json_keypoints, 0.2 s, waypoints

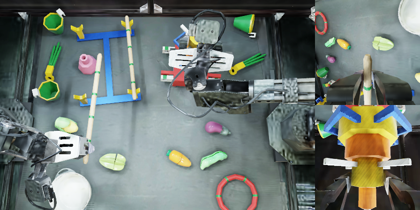R 213 -131 220, 86 -8 -50, 9 100 -1, 48. L -76 147 206, -3 -48 -88, 5 88 -48, 9. Camera -151 -21 908, 26 0 -97, 0 -100 0
{"right": {"points": [109.6, -121.6, 280.4, 210.1, -165.0, 220.5, 216.0, -97.2, 220.0]}, "left": {"points": [-72.8, 203.9, 311.2, -75.5, 159.4, 198.9, -76.9, 134.1, 212.6]}}

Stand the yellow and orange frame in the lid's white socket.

{"right": {"points": [109.8, -121.5, 274.4, 212.1, -143.3, 214.4, 214.2, -119.2, 214.1]}, "left": {"points": [-72.8, 203.9, 311.3, -75.7, 155.5, 201.0, -76.7, 137.9, 210.6]}}
